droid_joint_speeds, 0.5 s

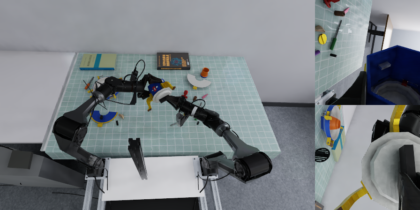R joints 15 65 -31 -65 -47 -47, 252 -77 296, 53 85 -3, -12 11 99, 10. L joints -25 90 -71 -76 51 0, 321 -13 297, 21 -91 -35, 14 -32 94, 88. Camera -194 -8 968, 52 -2 -85, -1 -100 2

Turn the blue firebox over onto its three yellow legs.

[0.01, -0.01, 0.00, 0.00, 0.02, -0.01, 0.60, 0.00, 0.00, 0.00, 0.00, 0.00, 0.00, 0.53]
